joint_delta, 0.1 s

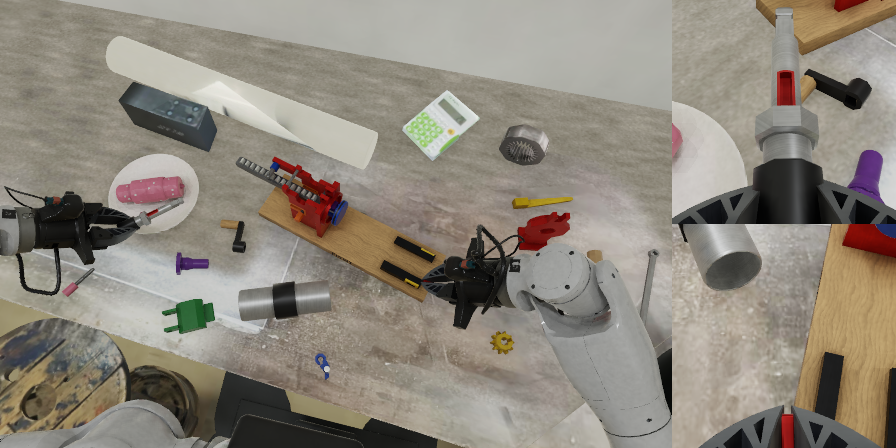R joints -45 -21 56 -116 26 41 77, 361 -143 169, 9 62 -78, 100 -6 7, 4. L joints -31 20 25 -93 -42 21 -75, 348 433 143, 47 -58 -66, -75 -66 5, 26. Camera 105 -29 965, 38 9 -92, 23 -97 0

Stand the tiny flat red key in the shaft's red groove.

R657411405566489528531496 L532471471430474506517474
